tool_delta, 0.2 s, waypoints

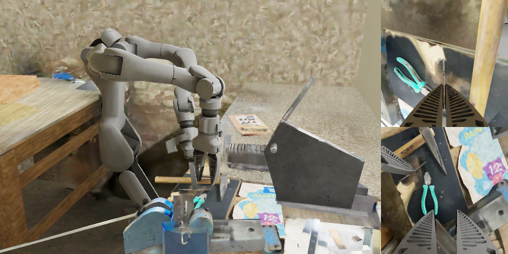R 56 673 1297, -4 100 -5, 81 0 -59, 48. L 18 791 1463, 14 88 -44, 5 44 90, 3. Camera 812, 0 34 94, 100 0 0

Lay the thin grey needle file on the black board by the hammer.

R500503499499500500502 L503500500500501500497
